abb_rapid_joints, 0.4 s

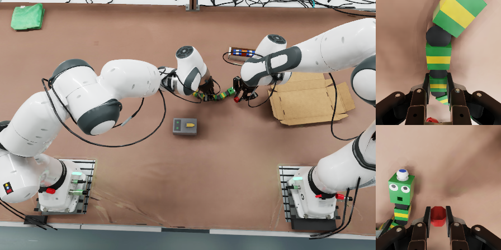R joints 11 18 20 -138 20 150 60, 386 -237 53, -18 22 -96, -75 -66 -1, 24. L joints -61 50 6 -89 -42 151 -107, 406 -117 23, -4 -37 -93, 99 -11 0, 25. Camera -142 -15 1094, 35 1 -94, 2 -100 -1
T_ROB_R: MoveAbsJ [10.6,17.6,20.5,-137.9,20.5,150.5,60.4], vmax, fine, tool0;
T_ROB_R: g_MoveTo 24.4;
T_ROB_L: MoveAbsJ [-60.5,50.0,6.5,-89.4,-42.3,151.0,-107.0], vmax, fine, tool0;
T_ROB_L: g_MoveTo 24.7;

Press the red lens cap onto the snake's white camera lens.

T_ROB_R: MoveAbsJ [8.1,18.6,17.4,-131.8,20.7,144.8,62.4], vmax, fine, tool0;
T_ROB_R: g_MoveTo 0.0;
T_ROB_L: g_MoveTo 0.0;
